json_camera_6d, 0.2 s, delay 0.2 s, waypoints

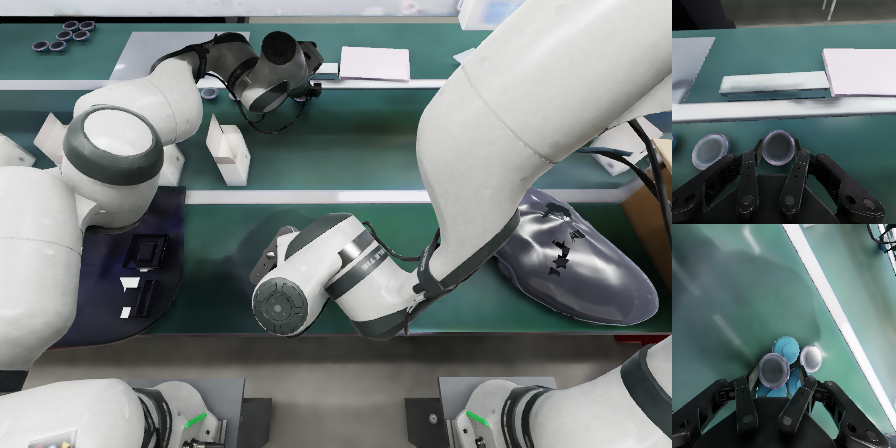R -36 105 708, 8 2 100, 56 -82 -3, 71. L -109 -404 982, 2 -13 99, 100 4 -2, 53. Camera 704, 0 -46 -89
{"right": {"position": [-0.036, 0.105, 0.708], "rotation": [-0.821, -0.565, 0.079, 0.565, -0.825, -0.026], "gripper": 0.071}, "left": {"position": [-0.109, -0.404, 0.982], "rotation": [0.040, -0.990, -0.133, 0.999, 0.042, -0.016], "gripper": 0.053}}

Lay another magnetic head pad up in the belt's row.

{"right": {"position": [-0.037, 0.107, 0.710], "rotation": [-0.869, -0.490, 0.074, 0.490, -0.871, -0.013], "gripper": 0.070}, "left": {"position": [-0.109, -0.401, 0.982], "rotation": [0.040, -0.991, -0.128, 0.999, 0.043, -0.015], "gripper": 0.013}}
